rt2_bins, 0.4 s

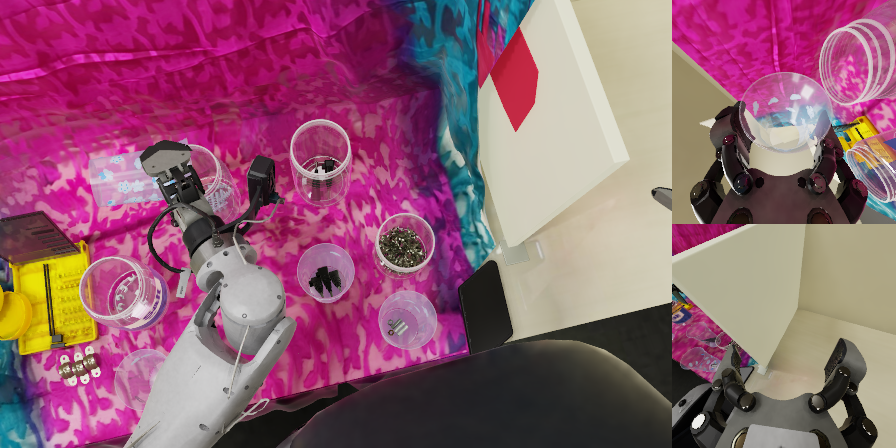R 354 -440 347, 88 39 -28, 40 -92 -2, 121. L 522 197 255, 91 35 -24, -30 13 -95, 86. Camera 195 36 1046, 25 -6 -97, -23 -97 0

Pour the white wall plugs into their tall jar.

0 128 128 128 128 128 128 0 102 126 118 42 120 136 97
